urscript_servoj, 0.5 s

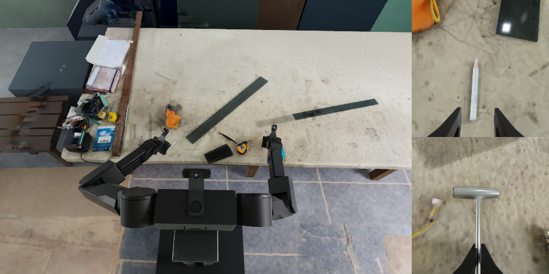R joints -17 31 9 -76 -34 -7 50, 518 -403 23, 65 -6 -76, -12 -99 -3, 3. L joints 32 -48 -56 100 55 8 -42, 452 194 68, 52 -39 -76, -57 -82 3, 28. Camera -190 -35 1278, 50 1 -87, 2 -100 0
servoj([-0.2997, 0.5463, 0.1484, -1.3346, -0.5891, -0.1193, 0.8799]) # right
rq_move(248) # right
servoj([0.5582, -0.8357, -0.9755, 1.7465, 0.9647, 0.1349, -0.7322]) # left
rq_move(183) # left

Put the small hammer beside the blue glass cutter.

servoj([-0.2980, 0.5483, 0.1604, -1.2887, -0.5799, -0.1056, 0.8493]) # right
rq_move(255) # right
servoj([0.5582, -0.8447, -0.9838, 1.7465, 0.9511, 0.1318, -0.7264]) # left
rq_move(179) # left
